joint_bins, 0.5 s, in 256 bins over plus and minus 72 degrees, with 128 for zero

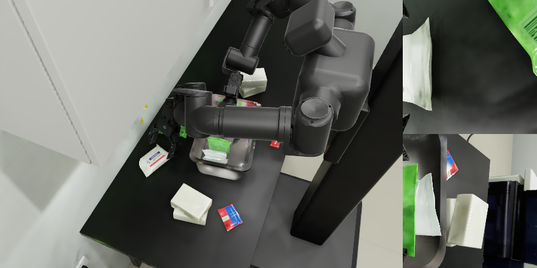R joints 101 -138 -60 -115 -53 -3 11, 274 108 139, -12 87 -47, 99 14 1, 93. L joints 94 169 52 -83 3 59 -60, 501 170 27, 18 44 -88, -92 38 0, 100. Camera 59 803 1167, 23 -55 -80, -92 -39 1

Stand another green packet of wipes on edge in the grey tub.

132 126 129 133 131 125 128 157 132 128 129 132 127 128 130 237
